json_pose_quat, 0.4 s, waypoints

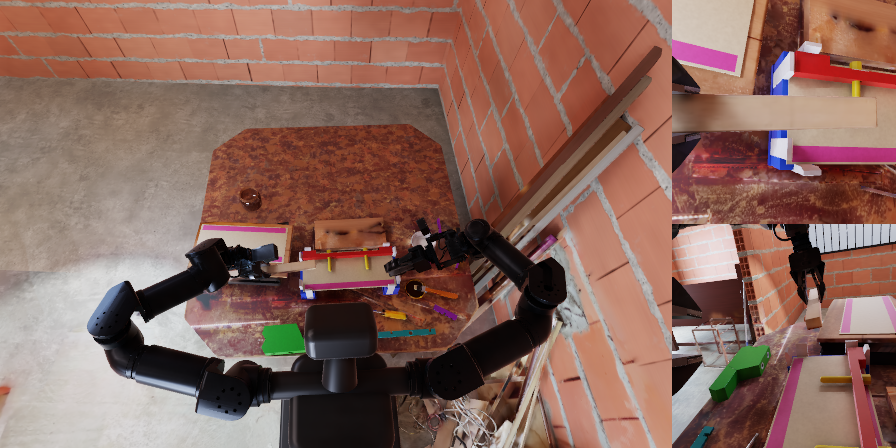R 341 -178 262, -17 90 -41, -4 -42 -91, 28. L 392 239 178, 15 -36 -92, -99 -9 -12, 28. Camera -90 4 1328, 49 -1 -87, -4 -100 -1
{"right": {"position": [0.341, -0.178, 0.262], "rotation": [0.537, -0.839, -0.029, 0.085], "gripper": 0.028}, "left": {"position": [0.392, 0.239, 0.178], "rotation": [0.082, 0.717, -0.668, 0.181], "gripper": 0.028}}

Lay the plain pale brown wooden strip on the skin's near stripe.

{"right": {"position": [0.341, -0.179, 0.262], "gripper": 0.029}, "left": {"position": [0.418, 0.090, 0.154], "rotation": [0.081, 0.714, -0.679, 0.147], "gripper": 0.000}}
